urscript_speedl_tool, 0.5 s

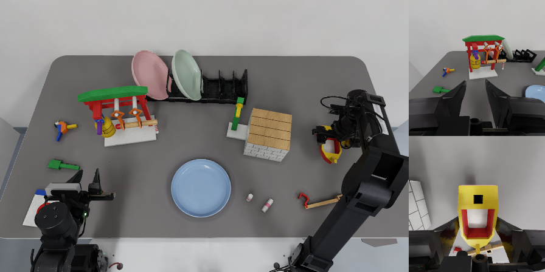R 441 819 380, 1 100 0, 99 -1 -14, 66. L -310 691 232, -1 34 94, 100 0 1, 40. Camera 880, 1 89 45, 100 -1 0

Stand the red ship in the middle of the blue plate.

speedl(in_tool([-0.115, -0.144, -0.116, 0.06, 0.06, 0.57]), a=5) # right
rq_move(179) # right
speedl(in_tool([0.000, 0.000, 0.000, 0.00, 0.00, 0.00]), a=5) # left
rq_move(137) # left
